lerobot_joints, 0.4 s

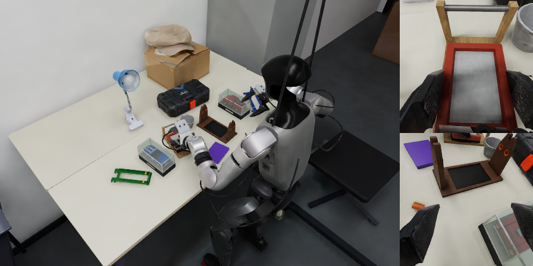R joints -2 -53 -8 -17 20 13 62, 259 -158 96, 40 77 -50, 92 -35 18, 82. L joints -29 36 -17 -5 -48 43 17, 385 149 27, 82 -19 -55, -23 -97 0, 65. Camera -321 718 961, 50 -50 -71, -70 -71 0
{"right_j1.pos": -2.3, "right_j2.pos": -52.6, "right_j3.pos": -8.2, "right_j4.pos": -17.5, "right_j5.pos": 20.5, "right_j6.pos": 13.5, "right_j7.pos": 62.5, "right_grip.pos": 100, "left_j1.pos": -29.1, "left_j2.pos": 36.3, "left_j3.pos": -16.8, "left_j4.pos": -4.7, "left_j5.pos": -48.4, "left_j6.pos": 43.0, "left_j7.pos": 16.7, "left_grip.pos": 80}

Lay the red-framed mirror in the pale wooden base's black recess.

{"right_j1.pos": -2.3, "right_j2.pos": -52.6, "right_j3.pos": -8.2, "right_j4.pos": -17.5, "right_j5.pos": 20.5, "right_j6.pos": 13.5, "right_j7.pos": 62.5, "right_grip.pos": 100, "left_j1.pos": -28.7, "left_j2.pos": 35.7, "left_j3.pos": -17.7, "left_j4.pos": -2.9, "left_j5.pos": -46.9, "left_j6.pos": 40.8, "left_j7.pos": 15.7, "left_grip.pos": 29}
